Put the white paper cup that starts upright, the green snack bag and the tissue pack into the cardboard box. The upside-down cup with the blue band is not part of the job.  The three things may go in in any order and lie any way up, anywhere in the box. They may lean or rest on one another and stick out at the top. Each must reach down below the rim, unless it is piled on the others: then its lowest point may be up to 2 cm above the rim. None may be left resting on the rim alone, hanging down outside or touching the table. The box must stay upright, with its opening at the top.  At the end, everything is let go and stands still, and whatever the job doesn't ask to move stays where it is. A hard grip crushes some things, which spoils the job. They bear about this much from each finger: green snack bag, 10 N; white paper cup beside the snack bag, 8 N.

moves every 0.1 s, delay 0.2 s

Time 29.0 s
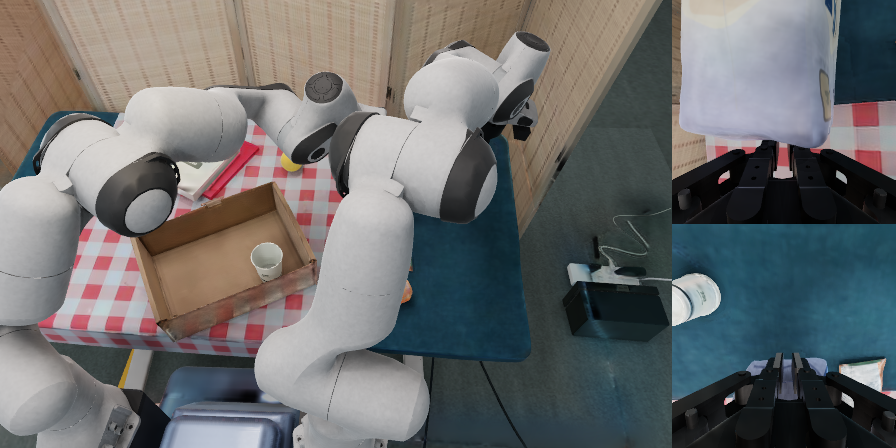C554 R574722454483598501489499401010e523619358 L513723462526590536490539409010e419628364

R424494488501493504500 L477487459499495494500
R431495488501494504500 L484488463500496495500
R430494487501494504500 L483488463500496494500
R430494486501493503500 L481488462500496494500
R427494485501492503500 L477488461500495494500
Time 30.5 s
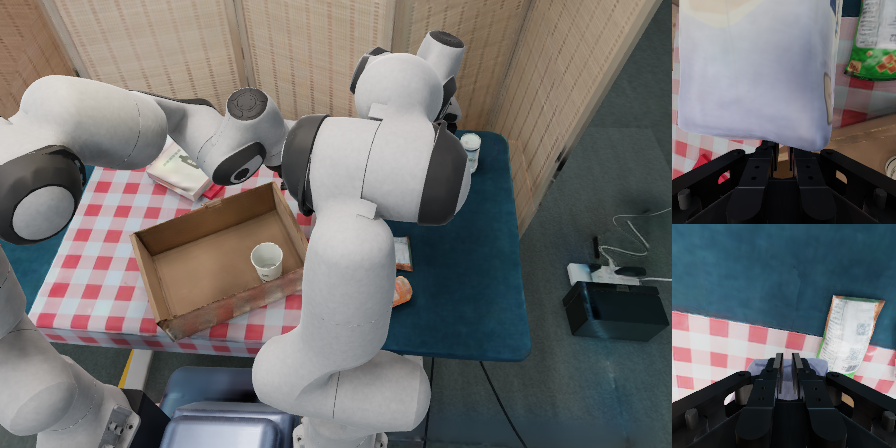C554 R532720449481598497514499401010e511609347 L471722442514593533513531406010e399607345

R434496481500495502500 L481488471501495494500
R430497480500494502500 L477489470501494494500
R438497481500496502500 L484489474501496494500
R436497480500495501500 L482489474501496494500
R434497479500495501500 L481489473501495494500
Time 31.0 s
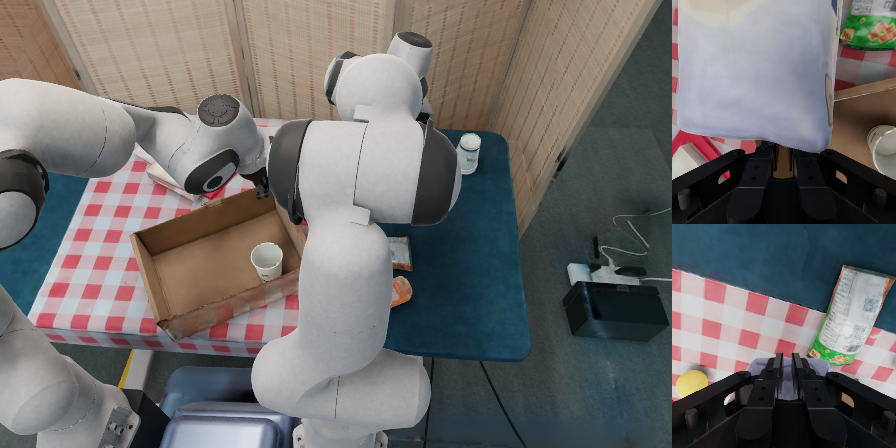C554 R519720448481598495523500403010e507607345 L458722436511594531521528406010e392603339

R430497478499495501500 L477489472501494494500
R438498479499496501500 L484489475501495494500
R437498478499496501500 L483488475501495495500
R436498477499496501500 L482488475501495495500
R431498476499495501500 L478488473501494495500
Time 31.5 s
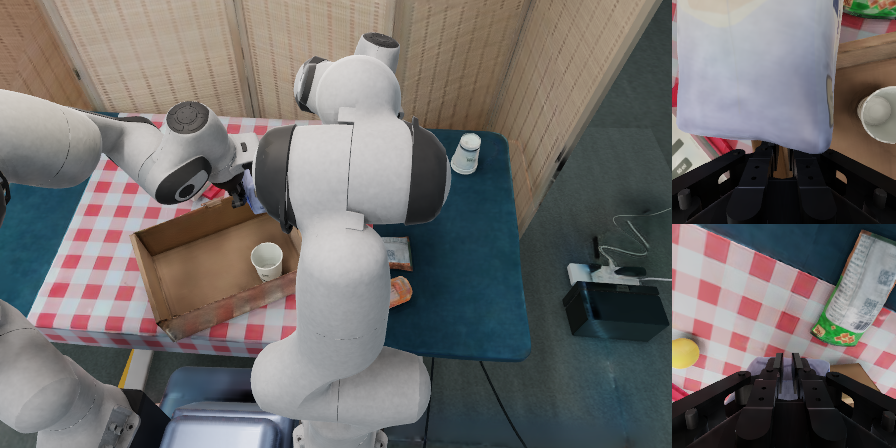C554 R503720446481598494533500405010e504606343 L443722429509595529529525408010e384600331

R439498477499497501500 L484488477501495495500
R437498476499497501500 L482488477502495495500
R436499474499497501500 L481488476502495495500
R432499472500497501500 L477488474502495495500
R440499474 L484488478502497495500
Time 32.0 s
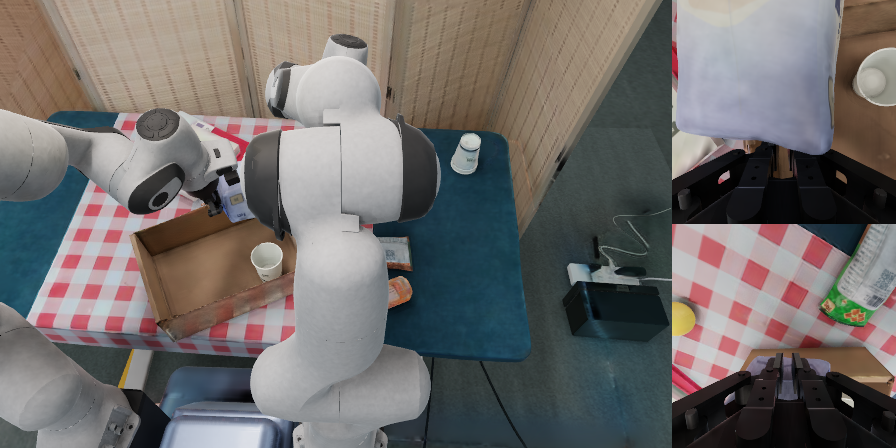C554 R488720444482598492540500408010e501606342 L430723422507596526537522410010e378599324

R439499471499499501500 L482488478503498495500
R439500468 L481489478503499495500
R435501465499500501500 L476490476503500496500
R444500468 L484489481504502496500
R444505466 L484494481505503496500
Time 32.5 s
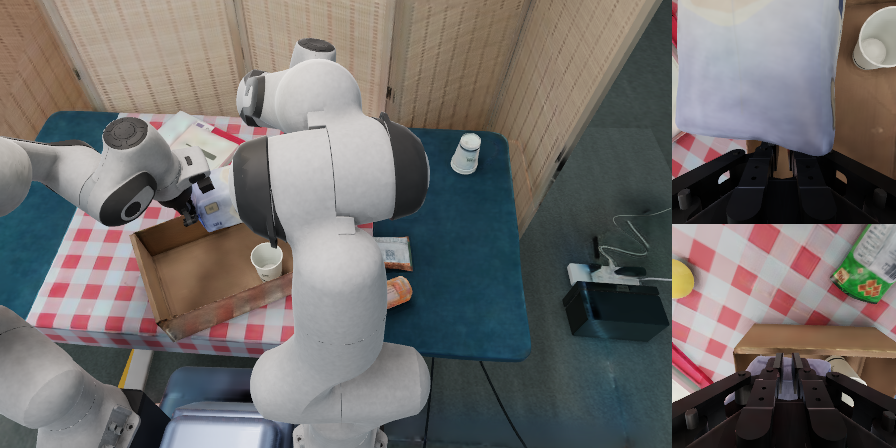C554 R475721441482598491545500411010e498605340 L418723416506597524544519412010e371599316

R445510464 L483498480505504496500
R449511466499503501500 L487500483505504496500
R453522468500503501500 L491511485506504496500
R457531471500504502500 L496521488506504495500
R465527475500504502500 L503517493507504495500
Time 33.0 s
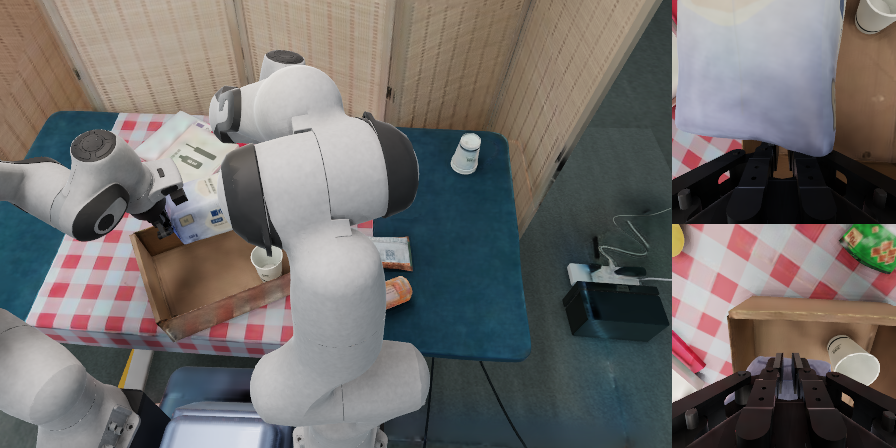C554 R461724435483598491547500412010e495605340 L405726409505597522545518413010e367600309

R470535479499504502500 L508525497506504496500
R474541483499504502500 L512531502506504497500
R476538486499504502500 L514528504506505497500
R476543487499504502500 L514535505505504497500
R477546488499504502500 L515539505505504497500
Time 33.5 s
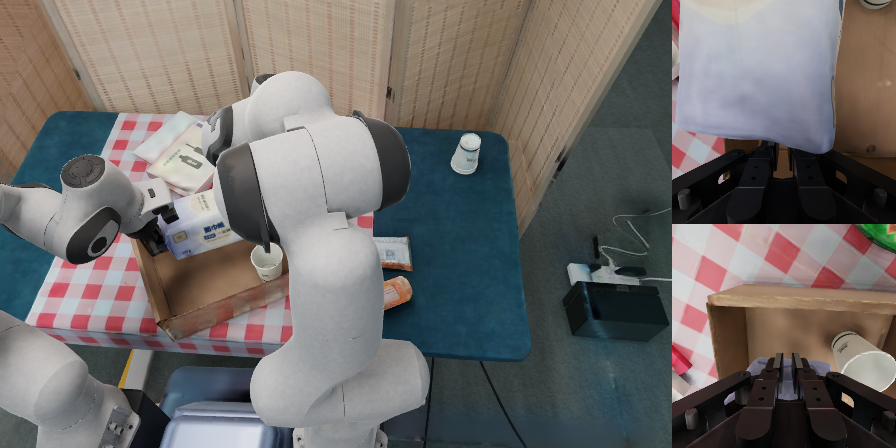C554 R457734432483598491547500412010e494606342 L402736406507597523546518413010e369599314

R477534488499503502500 L515528506505504498500
R477532488499503502500 L515526506505504498500
R477528489500502503500 L515523507505504498500
R477521491500502503500 L516517508505503498500
R478517491500502503500 L516512509505504498500
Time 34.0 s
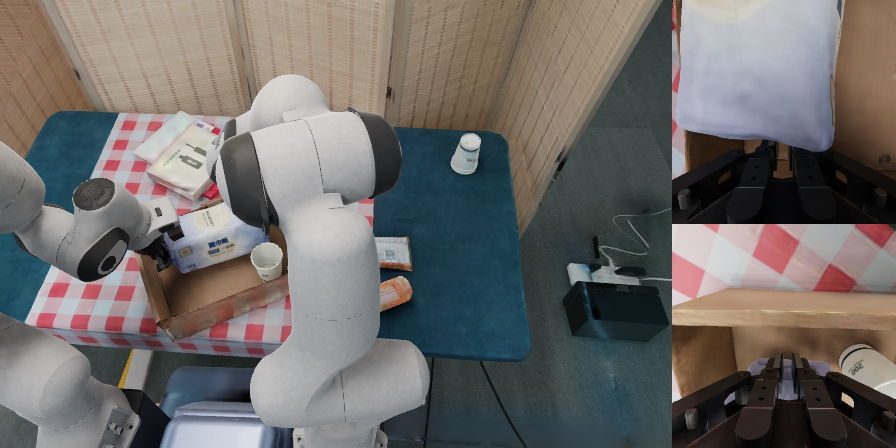C554 R457749431484598490545499411010e493611351 L401750405507597523545518413010e378600332

R480510491500502502500 L514505508505504499500
R482504493 L513500508505503499500
R488501496502501500500 L507496505504503501500
R493499499503501498500 L502494502503502502500
R499499501503501496500 L498494498502502503500
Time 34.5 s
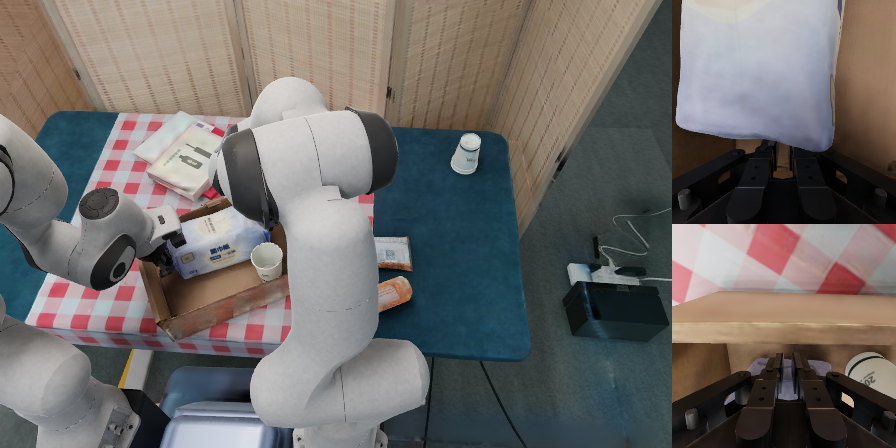C554 R457754431483598490545499411010e492613354 L401755405507597523545518413010e383602340

R505500503504501494500 L494494495501502504500
R507497503504502495500 L493492494500502504500
R507495504504503495500 L493491493500503503500
R508484504503504497500 L494483493502503499500
R507485503503504497500 L495482493500503499500
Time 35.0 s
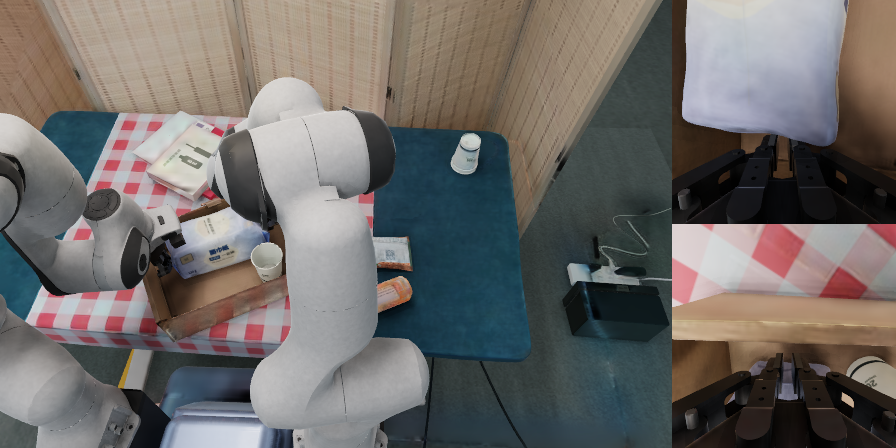C554 R457754432487599492547499412010e492613354 L399754405503597524545521413010e386602338

R505486501502503498500 L496484493499502502500
R505479498501503498500 L492476493e505492447
R507463497500503498500 L487460492499500504500e511493416
R508446497500503498500 L483444490500499504500e516498385
R507435498501503498500 L479432490502499505500
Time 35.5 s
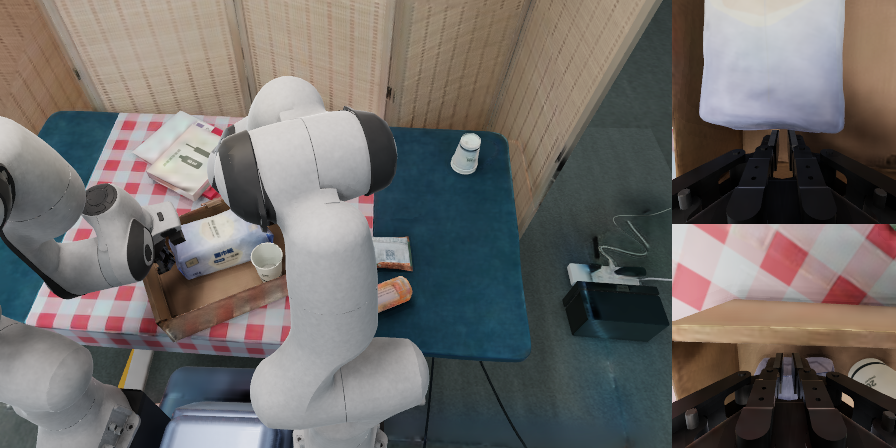C554 R458750433487599494546500411010e492612351 L401751405506597523543518412010e386601331

R506431497501503498500 L477427490504499506500
R507443495501503498500 L479439489504499506500
R507458494501503498500 L480455487504499505500
R508477494500503498500 L481475487503498505500
R507490494500503498500 L483490487502498504500
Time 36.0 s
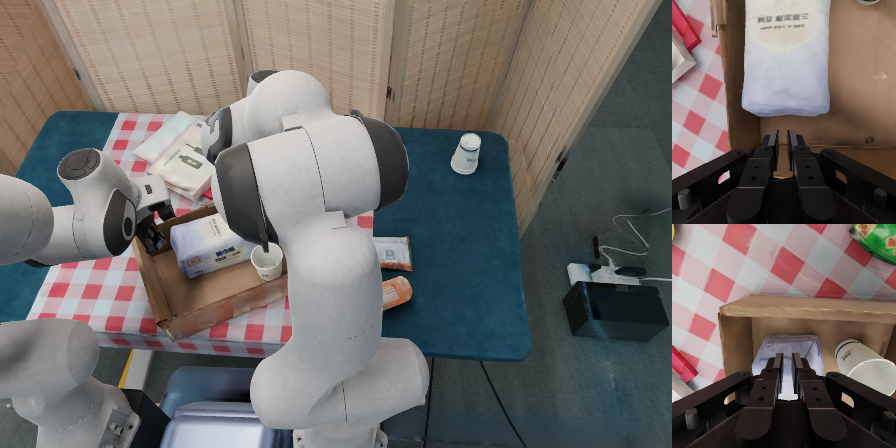C554 R459730435487599494546501411010e494606342 L400730405506597522542517411010e389601302

R507498495500504498500 L484499488501498503500
R506500495500504498500 L486503490500498503500
R506500495500503498500 L487504491500499503500
R506500495500503498500 L487503492501499503500
R505500495500503498500 L489502493
